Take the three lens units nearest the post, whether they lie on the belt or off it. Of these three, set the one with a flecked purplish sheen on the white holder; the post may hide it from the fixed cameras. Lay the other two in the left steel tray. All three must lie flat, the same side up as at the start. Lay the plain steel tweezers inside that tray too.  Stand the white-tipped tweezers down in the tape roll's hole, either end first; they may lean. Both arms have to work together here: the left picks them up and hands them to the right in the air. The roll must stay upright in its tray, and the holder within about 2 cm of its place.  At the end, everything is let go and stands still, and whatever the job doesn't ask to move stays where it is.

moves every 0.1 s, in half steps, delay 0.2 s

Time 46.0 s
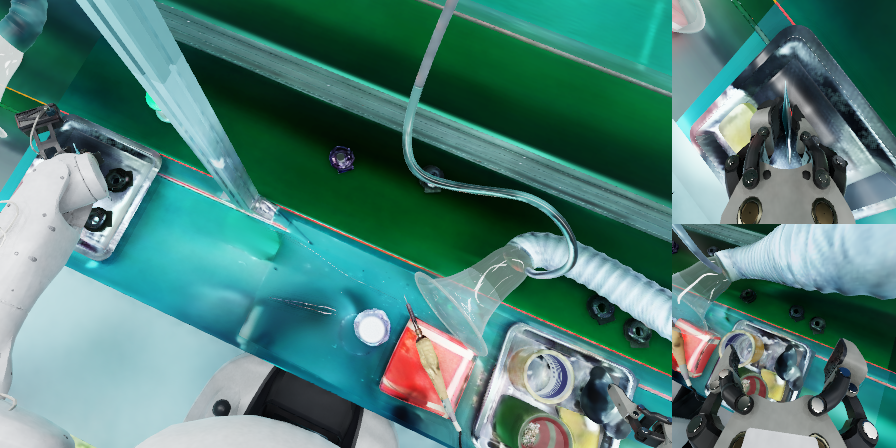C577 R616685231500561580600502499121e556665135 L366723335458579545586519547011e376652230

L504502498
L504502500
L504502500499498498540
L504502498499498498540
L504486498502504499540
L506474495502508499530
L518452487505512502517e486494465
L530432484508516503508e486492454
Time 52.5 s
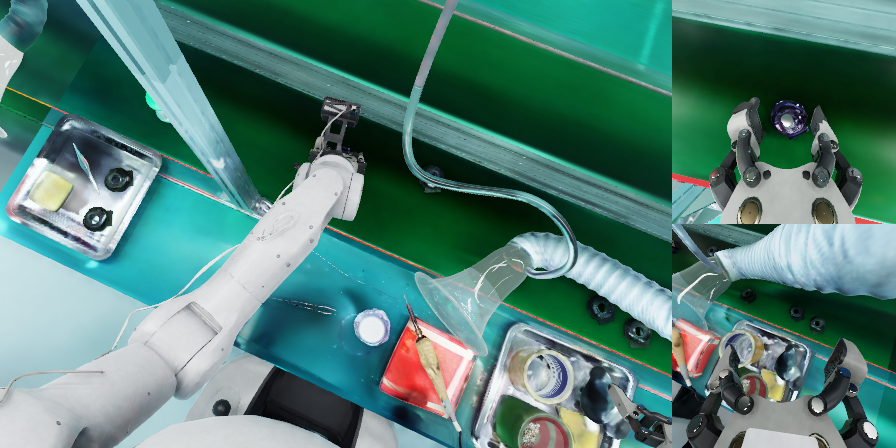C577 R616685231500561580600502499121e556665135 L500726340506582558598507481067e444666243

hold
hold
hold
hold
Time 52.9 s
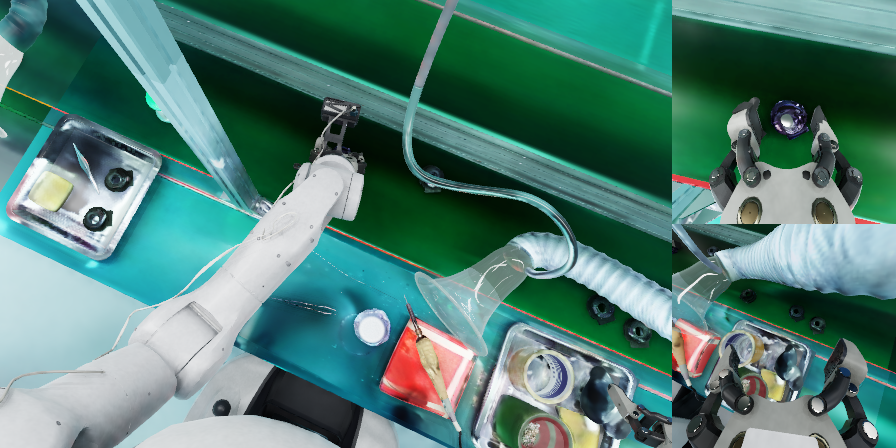C577 R616685231500561580600502499121e556665135 L500726340506582557598506481067e444665243

L500500500500500500460
L500500500500500500460
L502502499500500500460
L500502500500500500460
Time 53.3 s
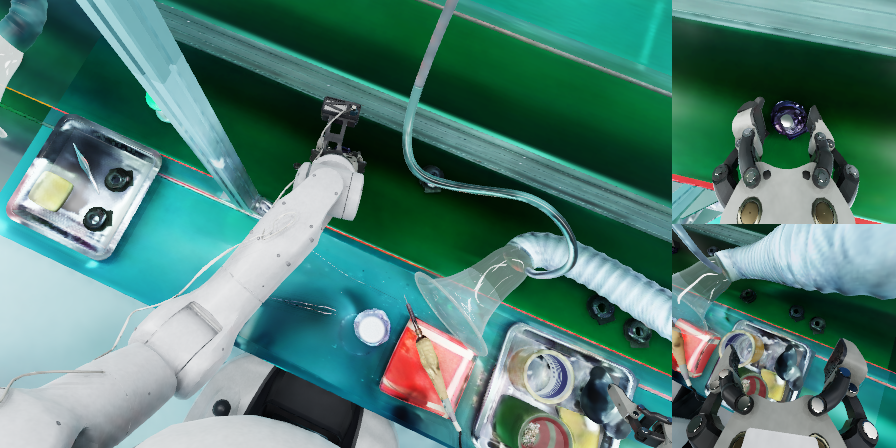C577 R616685231500561580600502499121e556665135 L500725340506582558598506481053e444665243

L500502500500500500460
L499502498500500500460
hold
hold
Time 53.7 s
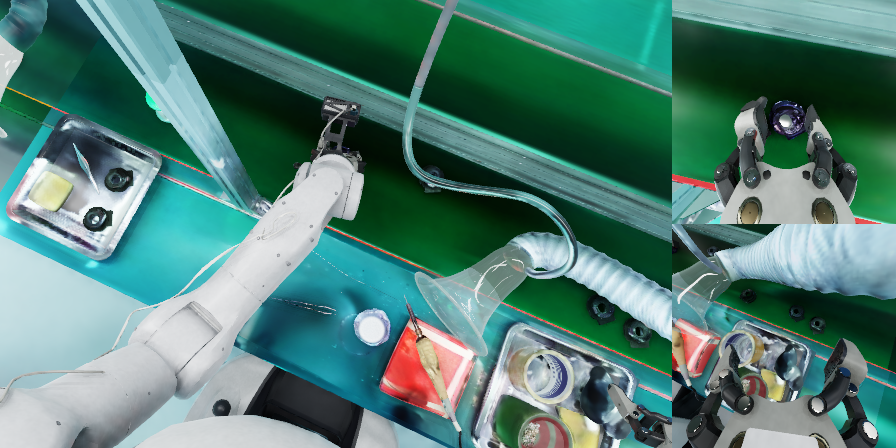C577 R616685231500561580600502499121e556665135 L500725340506581558598506481050e443666243

L501484497500506500490
L502468495500510500490
L506446480501520502490
L511434462501528502490
L517436431501536502490
L522444407502540504490
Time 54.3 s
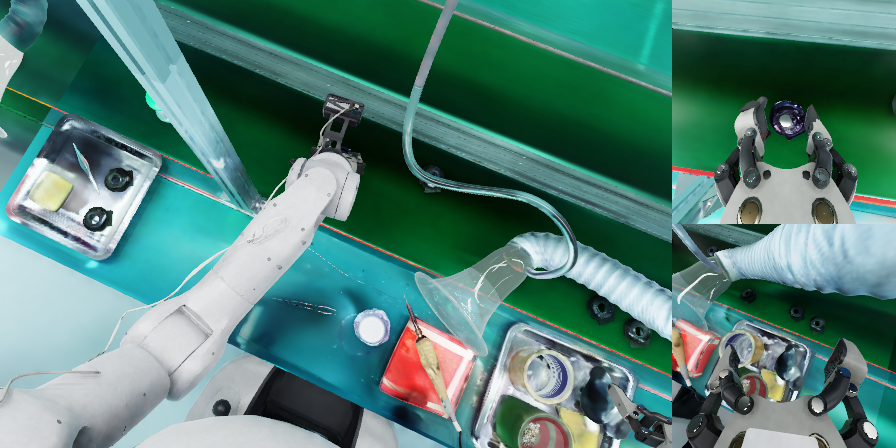C577 R616685231500561580600502499121e556665135 L501719337512583555595506470050e440667242

L524462384501542502490
L527472376501544502490
L525484370501544502490
L527486370500542500490
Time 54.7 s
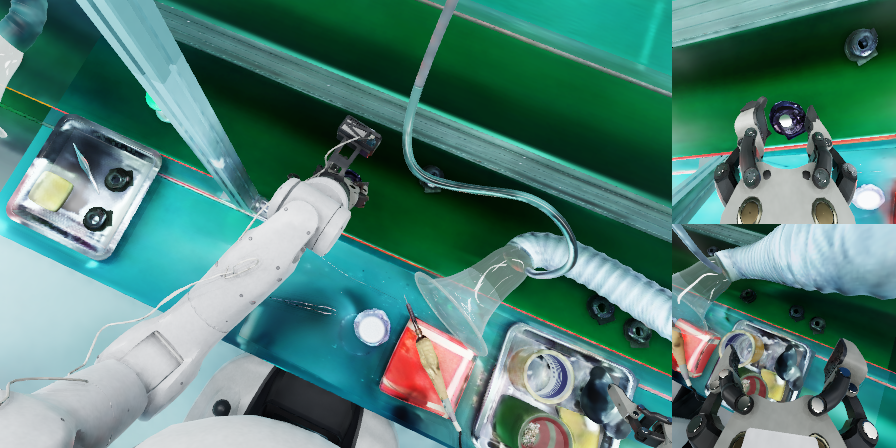C577 R616685231500561580600502499121e556665135 L506709318525583550583508445050e430671234

L526494368500542500490
L526498368501544497490
L524506368501544497490
L524510368499544498490
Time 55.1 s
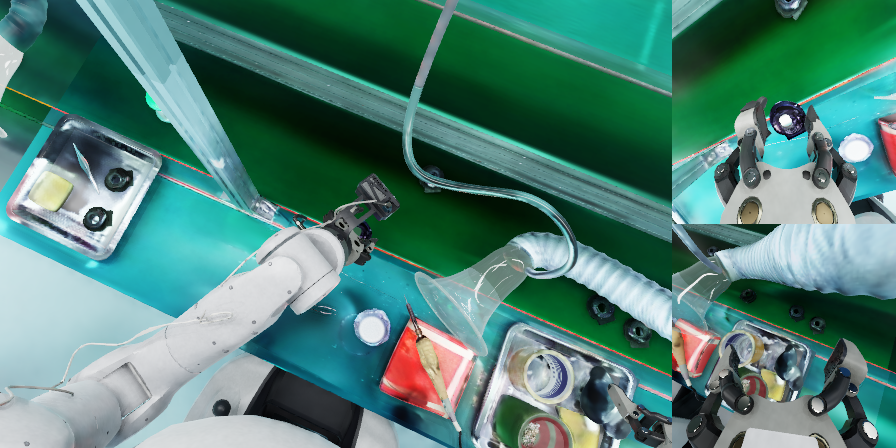C577 R616685231500561580600502499121e556665135 L511707292539583540562509422050e420672226

L524518373499546498490
L522524378499546498490
L517536400499540498490
L514542419499536498490
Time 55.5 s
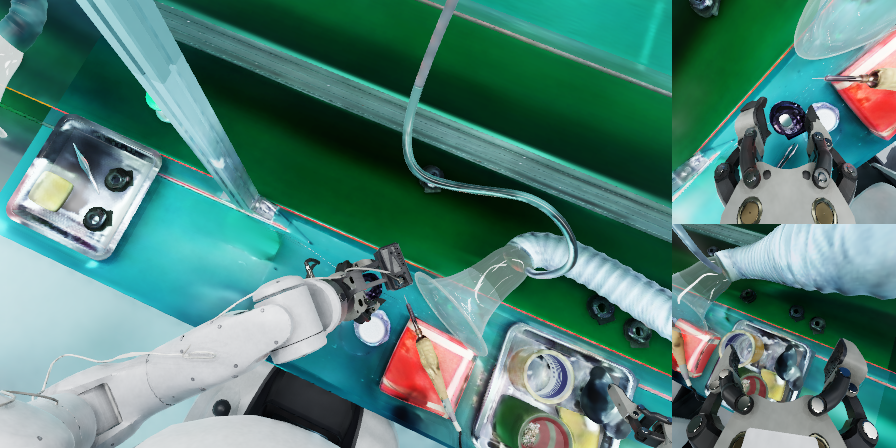C577 R616685231500561580600502499121e556665135 L516710267551582526535508407050e411671221

L506548451498524501490
L502548471498516501490e495498498
L501534488500510500490
L498524496
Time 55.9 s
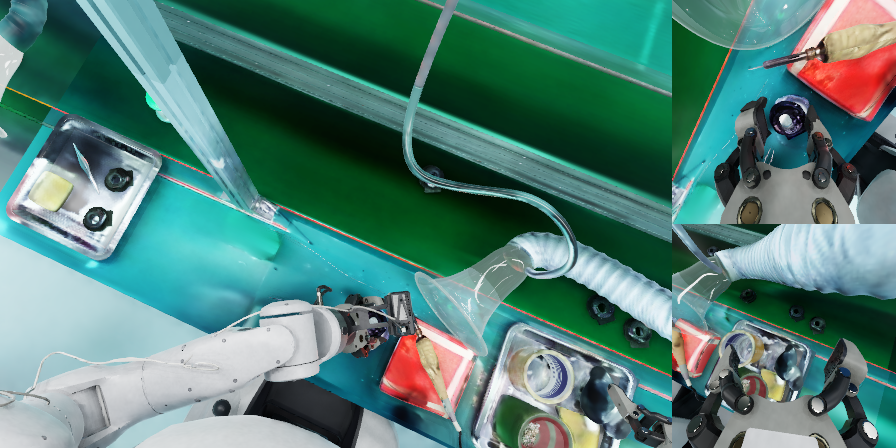C577 R616685231500561580600502499121e556665135 L518718253556582513514507401050e407670221

L500510500
hold
hold
hold
